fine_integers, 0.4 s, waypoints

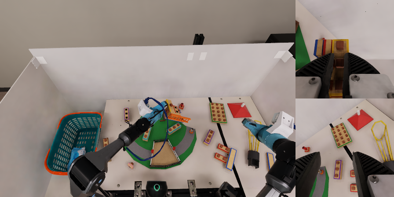R 232 -378 316, 74 -19 -65, -46 -84 -29, 49. L 404 -19 229, 75 -54 -39, 14 -45 88, 13. Camera -80 70 905, 63 0 -78, -2 -100 -1
23183,-37769,31639,-26588,8748,-12928,4888,40443,-1880,22891,19507,6692,7856,1270

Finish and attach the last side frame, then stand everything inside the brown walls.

21624,-43821,31055,-28232,9206,-12684,4978,39926,-1651,24420,19949,4581,8067,0
